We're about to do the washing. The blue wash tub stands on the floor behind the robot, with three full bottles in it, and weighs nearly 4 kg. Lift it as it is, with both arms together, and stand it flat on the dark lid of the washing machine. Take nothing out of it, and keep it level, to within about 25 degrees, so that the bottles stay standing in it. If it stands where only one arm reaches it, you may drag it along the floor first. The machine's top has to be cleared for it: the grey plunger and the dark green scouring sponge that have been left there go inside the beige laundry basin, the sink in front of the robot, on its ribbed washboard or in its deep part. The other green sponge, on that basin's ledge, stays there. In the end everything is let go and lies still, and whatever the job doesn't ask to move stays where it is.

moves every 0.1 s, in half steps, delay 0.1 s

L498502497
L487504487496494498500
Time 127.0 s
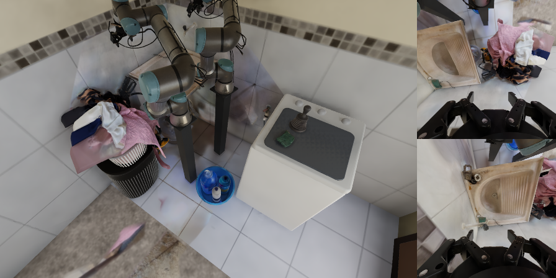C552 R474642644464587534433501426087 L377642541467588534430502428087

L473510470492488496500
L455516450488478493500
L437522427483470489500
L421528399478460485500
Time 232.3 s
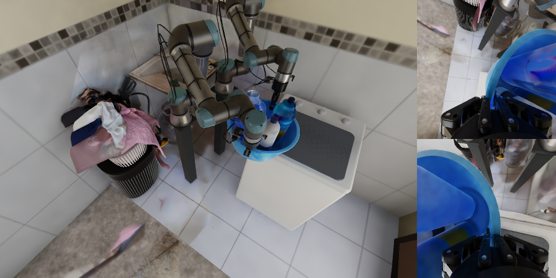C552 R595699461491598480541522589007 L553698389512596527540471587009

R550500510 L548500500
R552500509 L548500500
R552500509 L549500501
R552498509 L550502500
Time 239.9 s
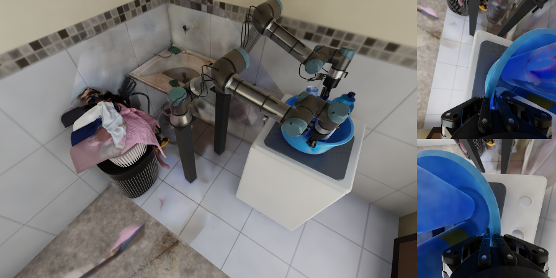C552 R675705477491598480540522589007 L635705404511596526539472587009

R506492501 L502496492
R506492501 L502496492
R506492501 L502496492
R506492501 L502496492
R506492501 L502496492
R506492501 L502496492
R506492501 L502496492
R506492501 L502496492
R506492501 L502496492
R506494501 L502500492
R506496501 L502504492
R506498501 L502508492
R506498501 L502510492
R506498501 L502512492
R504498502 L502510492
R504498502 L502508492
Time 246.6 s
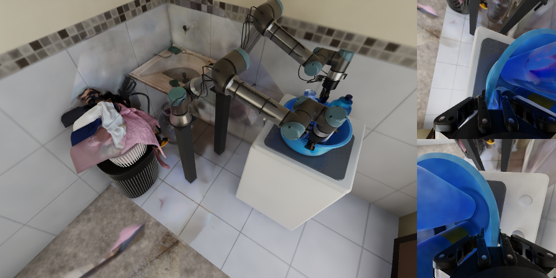C552 R676708478491598480539522589039 L635709404511596526539472588038

L501504497
L501504497
hold
hold
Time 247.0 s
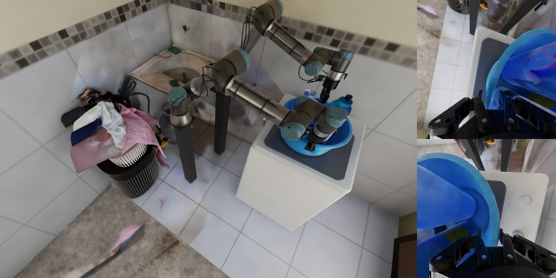C552 R676708478491598480539522589043 L635710403511596526539472588045

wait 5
R501488502 L499488498
R502476506 L497476495
R503464508 L494464492
R504454509 L493456490
R504448509 L494450487
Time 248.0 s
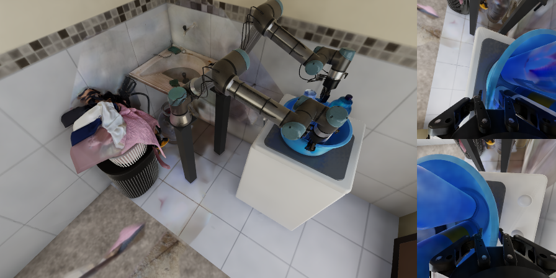C552 R676707478491598480539522589043 L635709403511596526539472587045

R504448509 L494448487
R504446509 L494448487
R504452509 L495452489
R504452509 L495452489
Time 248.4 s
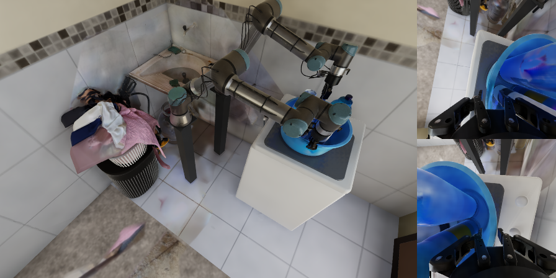C552 R676701479491598480539522589043 L634703401511596526540472587045

R504452509 L495452489
R504450509 L495450489
R504448509 L494450487
R504446509 L492450488
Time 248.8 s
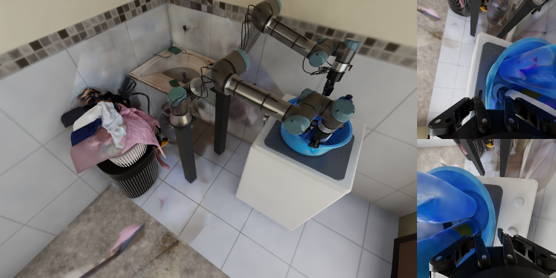C552 R677696481491598480539522589043 L634697400511596526539472587045

R504446509 L492450488
R504446509 L492452488
R503452508 L495458489
R502462506 L496470491
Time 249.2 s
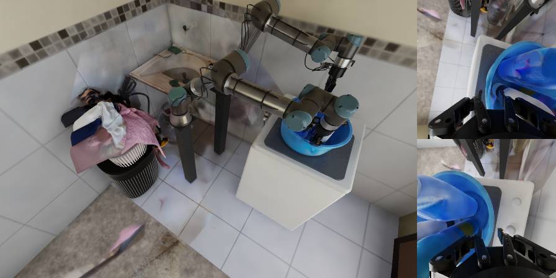C552 R677690482491598480539522589043 L633691398512596525539472588045

R501474504 L497482495
R501484502 L498490497
R500488500 L499496498
R500492500
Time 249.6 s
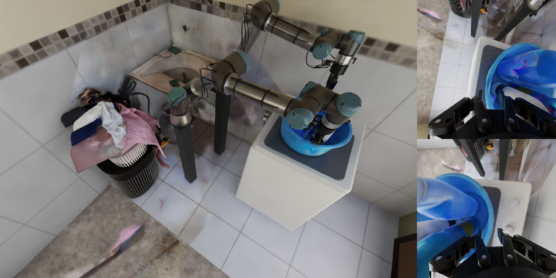C552 R678687482491598480539522589043 L632688398512596525539472588045

R500494500
R500494500
R500496500
hold
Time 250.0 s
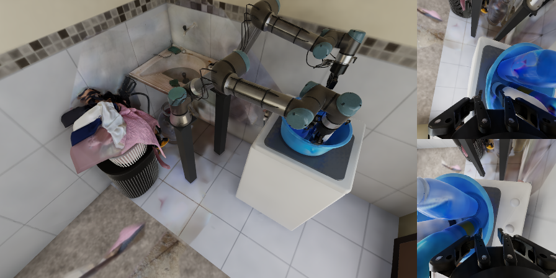C552 R678686482491598480539522589043 L632688398511596526539472588045

hold
hold
hold
hold
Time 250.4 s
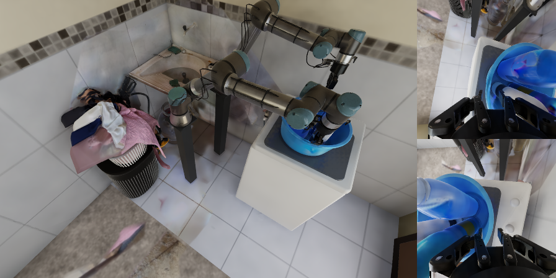C552 R678686482491598480539522589043 L632688398511596526539472588045

hold
hold
hold
hold
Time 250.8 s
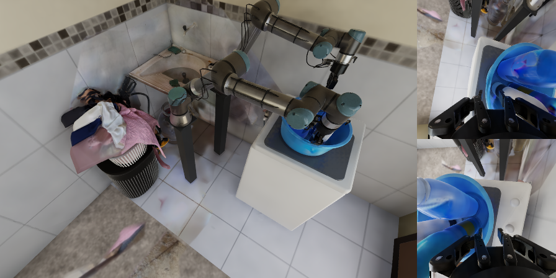C552 R678686482491598480539522589043 L632688398511596526539472588045

hold
hold
hold
hold
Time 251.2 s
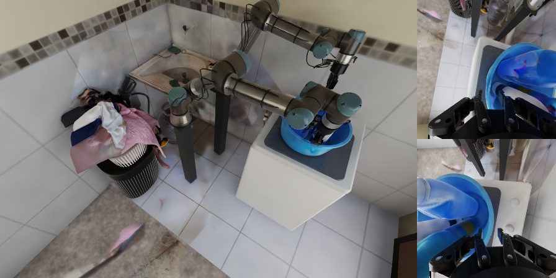C552 R678686482491598480539522589043 L632688398511596526539472588045

done
